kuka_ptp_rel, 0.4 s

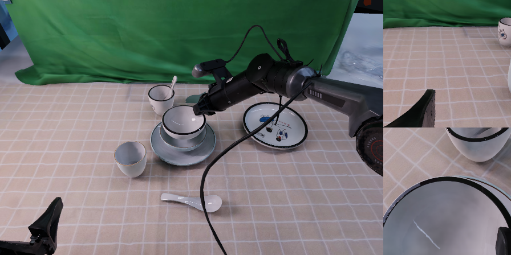R joints 22 127 -100 32 34 -38, 480 1 91, 33 55 -76, 67 -71 -21, 8. L joints -1 -1 2 -7 16 6, 177 286 154, 97 -5 -25, -5 -100 2, 99. Camera 14 31 518, 68 -2 -73, 1 -100 3

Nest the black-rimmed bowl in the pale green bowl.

R: PTP_REL {A1 0.09, A2 0.76, A3 0.90, A4 1.27, A5 -1.32, A6 -1.57}
R: GRIP(0.0)
